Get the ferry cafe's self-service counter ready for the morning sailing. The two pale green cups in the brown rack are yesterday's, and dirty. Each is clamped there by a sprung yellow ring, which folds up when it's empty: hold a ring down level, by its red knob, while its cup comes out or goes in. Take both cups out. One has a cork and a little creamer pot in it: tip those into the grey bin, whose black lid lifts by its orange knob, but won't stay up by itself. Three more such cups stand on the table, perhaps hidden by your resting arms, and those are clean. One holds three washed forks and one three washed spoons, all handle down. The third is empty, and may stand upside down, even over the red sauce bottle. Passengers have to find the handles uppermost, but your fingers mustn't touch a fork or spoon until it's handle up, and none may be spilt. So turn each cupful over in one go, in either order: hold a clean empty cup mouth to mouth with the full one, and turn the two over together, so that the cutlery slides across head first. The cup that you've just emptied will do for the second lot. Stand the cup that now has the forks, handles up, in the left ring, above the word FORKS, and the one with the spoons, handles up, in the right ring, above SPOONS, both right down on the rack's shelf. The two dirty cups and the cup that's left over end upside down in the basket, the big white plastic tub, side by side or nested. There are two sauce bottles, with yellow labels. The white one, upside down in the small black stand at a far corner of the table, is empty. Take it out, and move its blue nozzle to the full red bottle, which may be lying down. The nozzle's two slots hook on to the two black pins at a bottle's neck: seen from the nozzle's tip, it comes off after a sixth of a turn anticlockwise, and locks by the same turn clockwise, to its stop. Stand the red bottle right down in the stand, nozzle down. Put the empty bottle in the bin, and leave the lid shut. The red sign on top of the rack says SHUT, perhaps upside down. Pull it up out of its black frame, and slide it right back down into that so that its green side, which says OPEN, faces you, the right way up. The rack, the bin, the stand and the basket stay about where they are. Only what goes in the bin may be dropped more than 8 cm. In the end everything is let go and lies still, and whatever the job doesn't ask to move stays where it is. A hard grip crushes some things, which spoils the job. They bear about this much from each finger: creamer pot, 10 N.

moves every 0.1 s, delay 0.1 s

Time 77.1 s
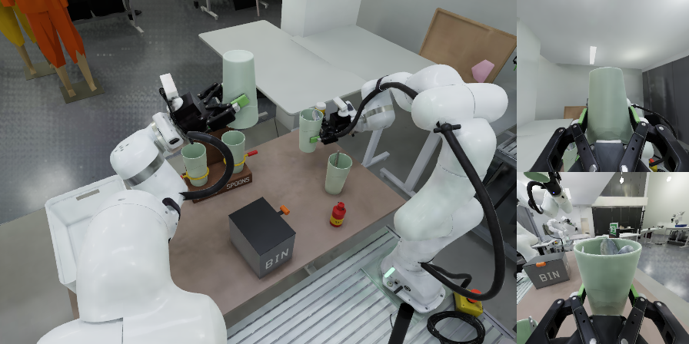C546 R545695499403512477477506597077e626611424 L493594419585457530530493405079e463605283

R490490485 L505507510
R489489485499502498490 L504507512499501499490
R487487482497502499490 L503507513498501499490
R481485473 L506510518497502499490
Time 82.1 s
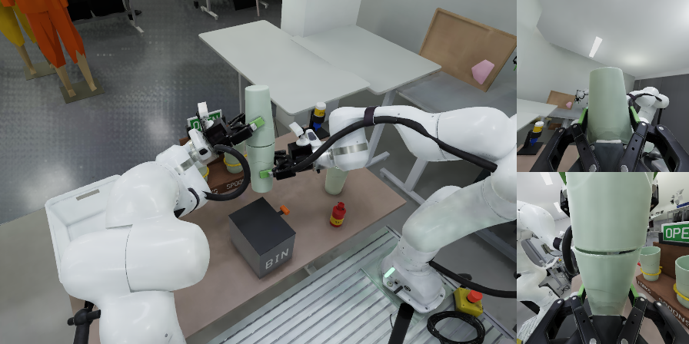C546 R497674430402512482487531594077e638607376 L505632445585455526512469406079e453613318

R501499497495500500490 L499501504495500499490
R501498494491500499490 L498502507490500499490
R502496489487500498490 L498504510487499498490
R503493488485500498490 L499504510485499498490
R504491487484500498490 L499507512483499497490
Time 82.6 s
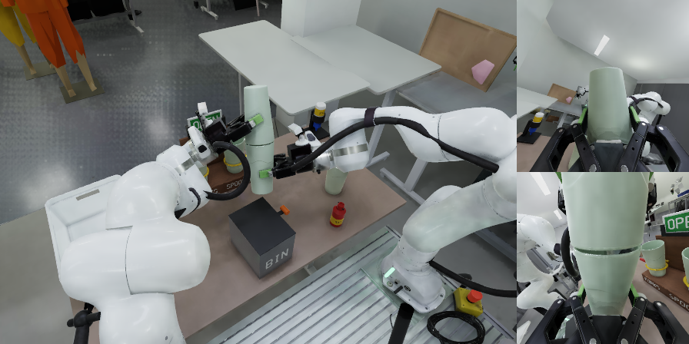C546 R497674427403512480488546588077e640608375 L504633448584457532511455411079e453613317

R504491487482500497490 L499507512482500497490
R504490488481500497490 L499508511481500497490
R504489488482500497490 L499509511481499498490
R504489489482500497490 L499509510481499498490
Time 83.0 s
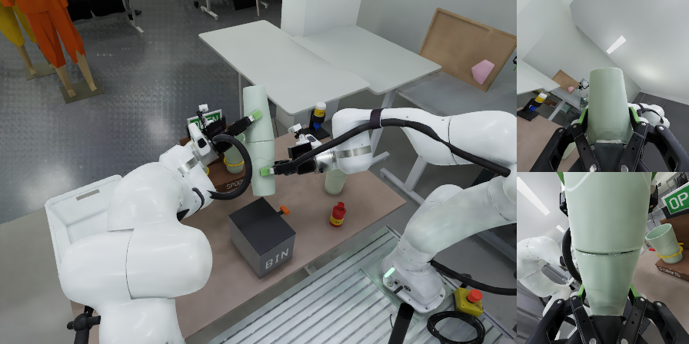C546 R498670422403510478490568572077e644608374 L503637453583464543509432427079e454612315

R504489490482500497490 L499510509481500497490
R504487490482500497490 L499512508482500497490
R504487491482500497490 L499513508482500498490
R503486492482500497490 L500513506481500498490
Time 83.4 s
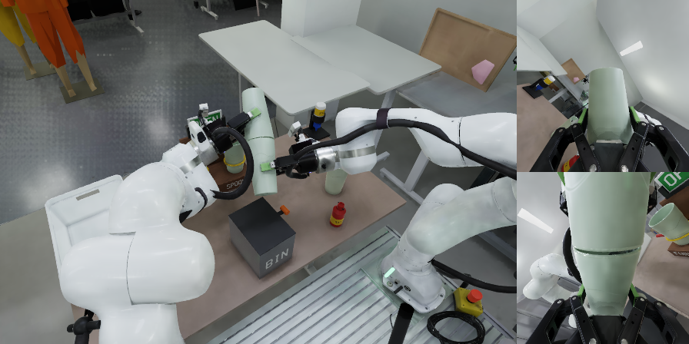C546 R499664417403507476494588548077e649610373 L503643458581475553505413452079e456611313

R503486493482499498490 L500513506481500498490
R502485494481499497490 L500513505481500498490
R502485495481500497490 L500513504481500498490
R502484496482500497490 L500513502482500498490
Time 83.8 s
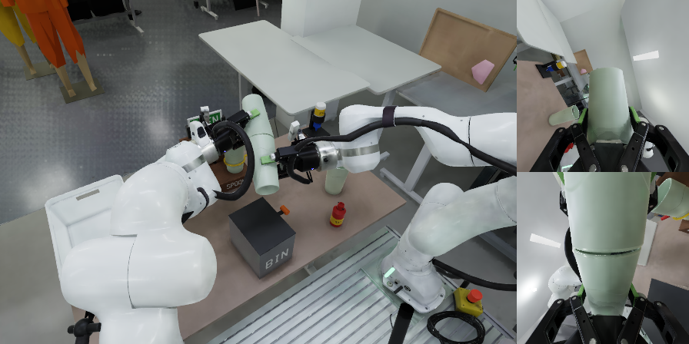C546 R499659415404504474497597524077e652610373 L503648459581487558502403475079e457610312

R503485497482500497490 L500514502482500498490
R502484499482500497490 L500515501481500498490
R502484500482500497490 L500514500481500498490
R501484500482500498490 L501514498481500498490
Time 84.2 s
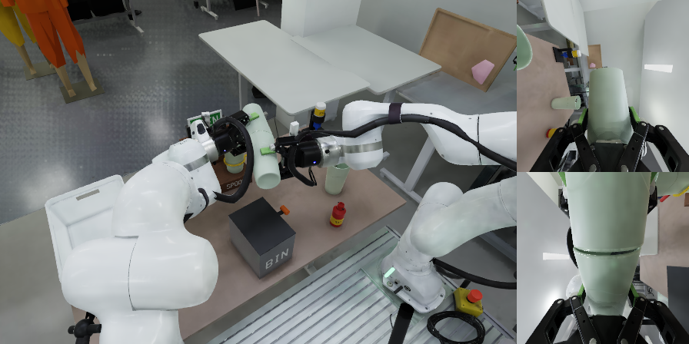C546 R499652415403500474502600493077e656611375 L502655460580502559497400506079e457610311

R501485501482499498490e509500510 L501514497481500498490
R501485503481500497490e508500510 L501514496481500498490
R501485504481500497490 L500513496482500498490
R500486505482500497490 L501513495482500498490
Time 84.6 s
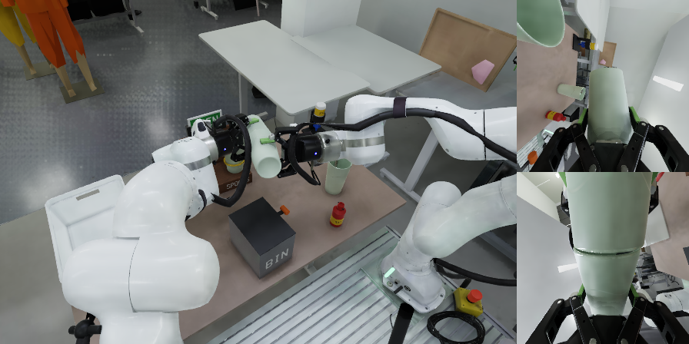C546 R499646416403496474505595469077e658611377 L503661459581513557494405530079e458610311

R501486505482499497490 L501513494481500498490
R500487506482499497490 L501512493481500498490
R500488507482500497490 L501511492481500498490
R500489508482500497490 L501510491481500498490
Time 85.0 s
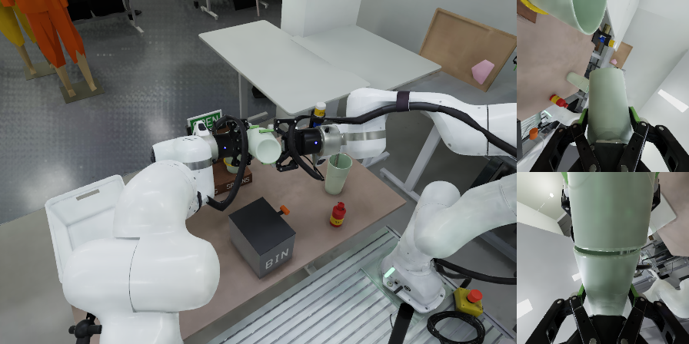C546 R499641418403493475508582444077e659611379 L503667456582526552491418556079e458610311

R499489509482500497490 L502509489481500498490
R498490510481499497490 L501508489482500497490
R498491511481499497490 L501508488482500497490
R498492512482500497490 L501508488481500498490
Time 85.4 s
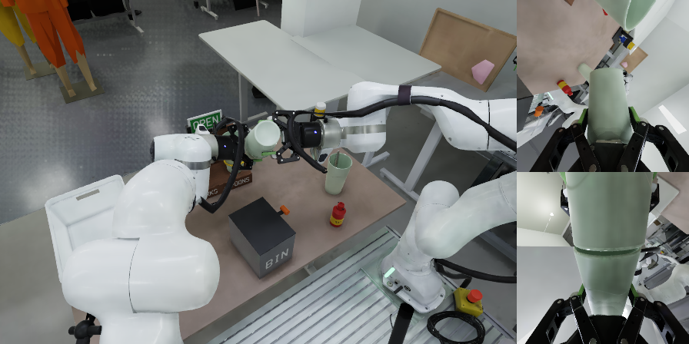C546 R498636423403490478511563423077e659611381 L504671451583536543487437576079e458610310

R499493512482500497490 L502507488481501498490
R498494512482500497490 L502504487482501497490
R498495513482499497490 L501505487482500497490
R498496514482499497490 L501504487481500498490
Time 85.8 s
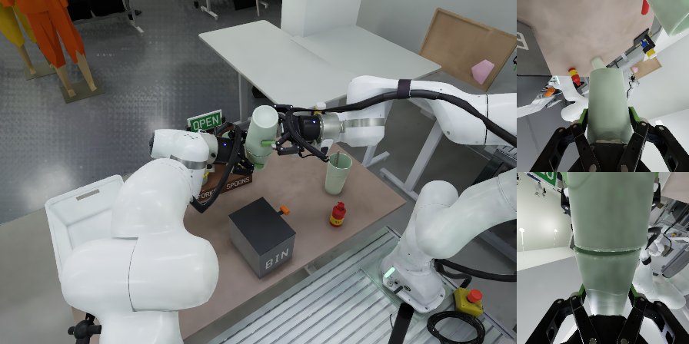C546 R498633428403488481513539409077e659610384 L505674445585543532485461591079e457610311

R498496512484500497490 L502502488483500498490
R499498507489500498490 L500500493489500499490
R499500505491500498490 L500500495492500499490
R499500506491499498490 L501500494491500499490
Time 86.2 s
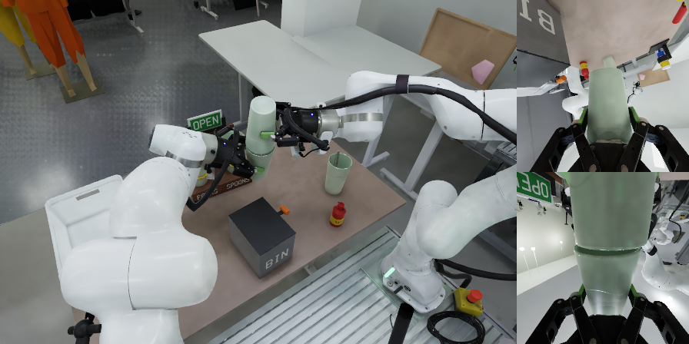C546 R497631432402488483514518403077e657609386 L505676441586547523485481597079e457610312

R499499508491500498490 L500500493491500498490
R499500504494500499490 L499500496494500499490
R499500504494500499490 L500499496494501499490
R499501506491499499490 L501499495491500499490
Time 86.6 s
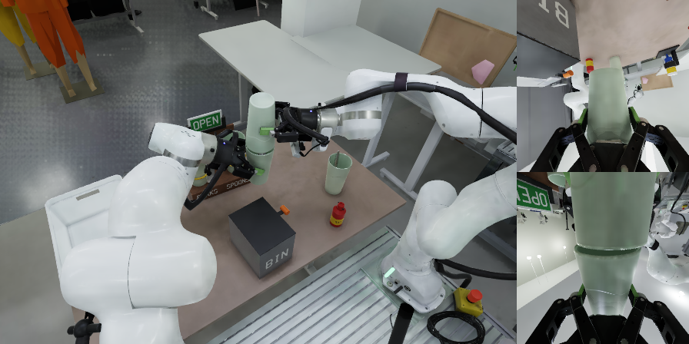C546 R497631435402488485514507401077e657609387 L506676438587547517484492598079e457610312

R499500506493499499490 L500499496493500499490
hold
hold
hold
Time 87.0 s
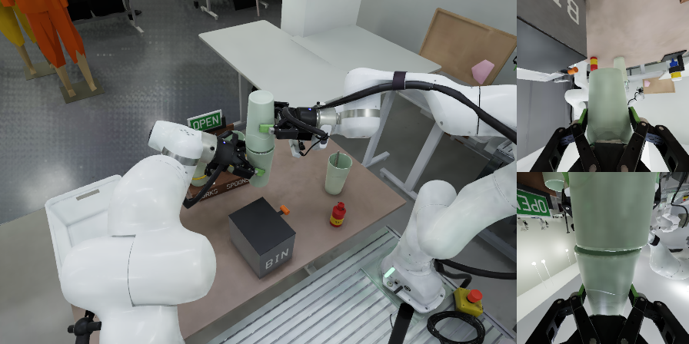C546 R496631437402487485515500401077e656609388 L506676437587547514485500599079e456611313

hold
hold
R501491499
R501482499
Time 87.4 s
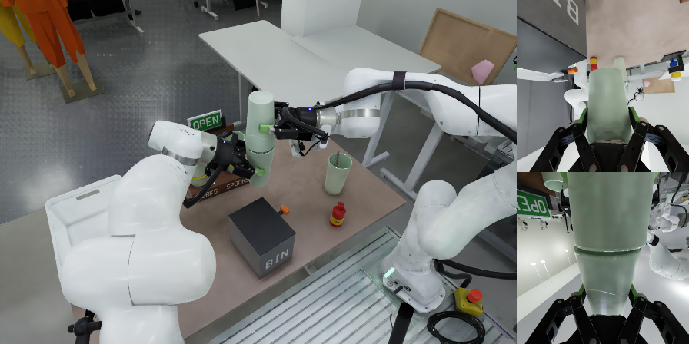C546 R496630437402487485515500401077e656609388 L506676437587547514484500599079e456611313

R501466500
R501459500
R500474500
R500495499
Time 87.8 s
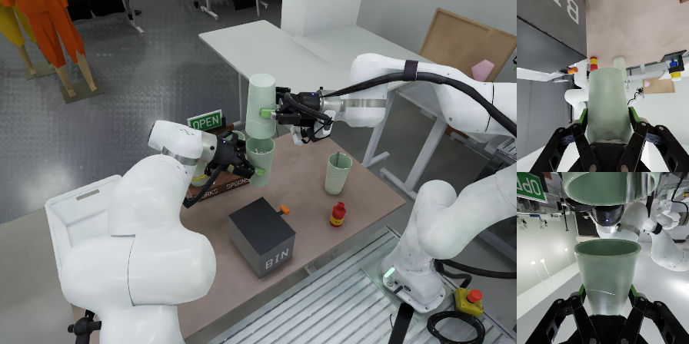C546 R497617437402487485515500401077e658610388 L506676437587547514484500599079e456611313

R499506499
hold
R499498501
hold
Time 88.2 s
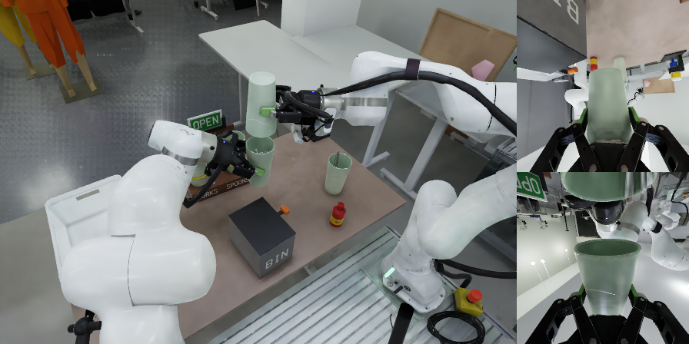C546 R497617436402488485515499401077e658610387 L506676437587547514484500599079e456610312

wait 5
L491501489500499500490
L482501477500497500490
L476501469500496500490
L478500469501496499490
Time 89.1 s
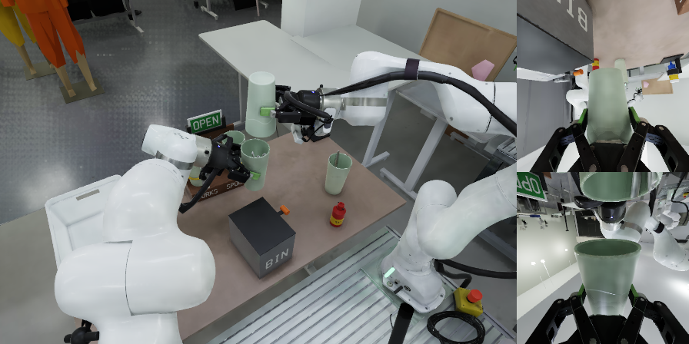C546 R497617437402487485515499401077e658610388 L501676432586548516482501598079e456609308

L480502473501497499490
L479503473500497499490
L479502472500496500490
L479503472501496500490
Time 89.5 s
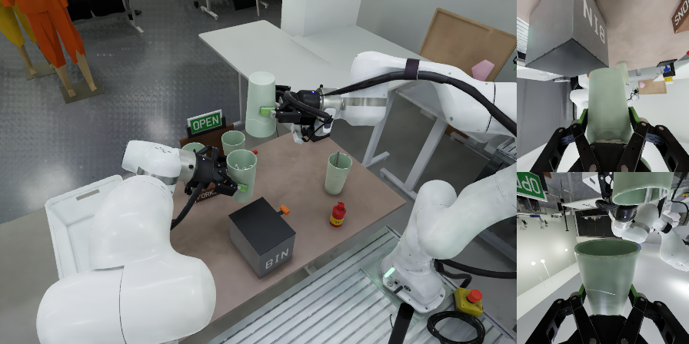C546 R497617437402487485515499401077e658610388 L491677420586547520477501597079e458606296

L479504471501496500490
L478504471500497500490
L479504472500497500490
L479505472501496500490
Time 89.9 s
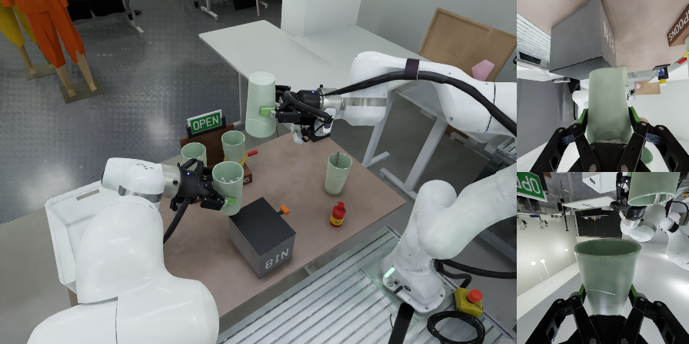C546 R497617437402487485515499401077e658610388 L482678409585547524472501596079e460605286

L479506472501496500490
L479506471500496500490
L479505472500497500490
L479506473501497500490
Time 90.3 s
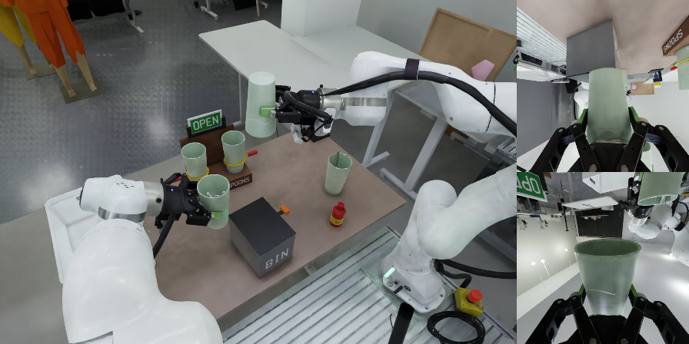C546 R497617437402487485515500401077e658610388 L473680398583547529466501594079e463605277

L479506472501496500490
L479506472501496500490
L479506472500496500490
L479507473500496500490
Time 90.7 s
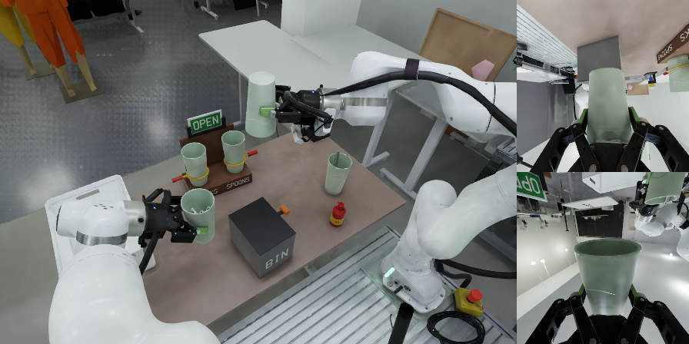C546 R497617437402487485515500401077e658610388 L463683387581547534461500592079e466607269

L479507473501496500490
L480507472501496499490
R500506496501497499490 L480507472500496500490
R500512493501493499490 L479508473500496500490
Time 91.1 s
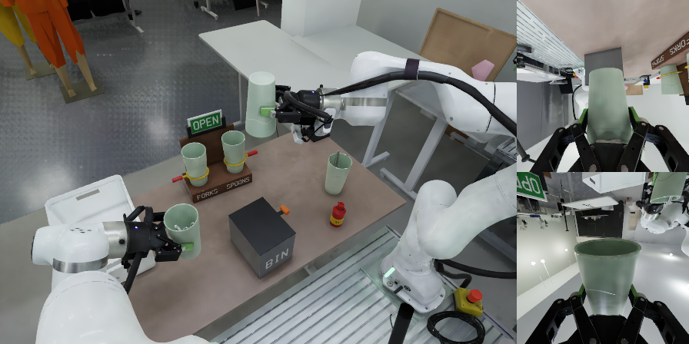C546 R496617436402488484516500401077e658609388 L454686376579546539455501589079e469608263

R500524488501486498490 L480507473501496500490
R500529485501482497490 L480509473501496500490
R500532482501481497490 L480509473500496500490
R500530483500482498490 L480509474500496500490
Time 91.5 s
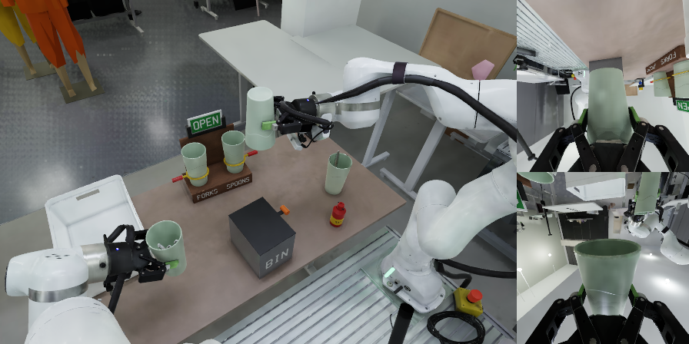C546 R496627431407491464536501407077e654608391 L444689365577546544450501586079e471609260

R500530482500481498490 L480509474501496500490
R500531483500481498490 L481510474501496500490
R499529483500481498490 L481511474501496500490
R500529482500481499490 L481512475501496500490
